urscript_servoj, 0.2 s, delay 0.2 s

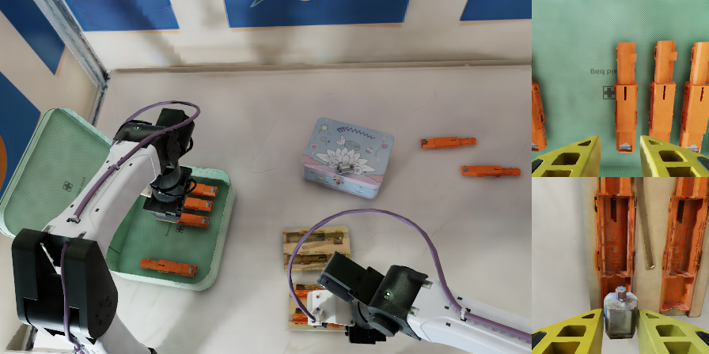R joints 59 84 49 -47 -2 -31, 133 -75 45, 3 15 -99, 100 1 3, 19. L joints -8 104 82 -69 -10 -90, 329 288 94, -1 18 -98, 99 -13 -3, 24. Camera 11 7 856, 45 11 -89, 5 -99 -10
servoj([1.0328, 1.4747, 0.8629, -0.8129, -0.0414, -0.5380]) # right
rq_move(203) # right
servoj([-0.1400, 1.8088, 1.4243, -1.2121, -0.1754, -1.5633]) # left
rq_move(190) # left

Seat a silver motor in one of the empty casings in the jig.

servoj([1.0323, 1.4694, 0.8679, -0.7899, -0.0594, -0.5262]) # right
rq_move(218) # right
rq_move(192) # left
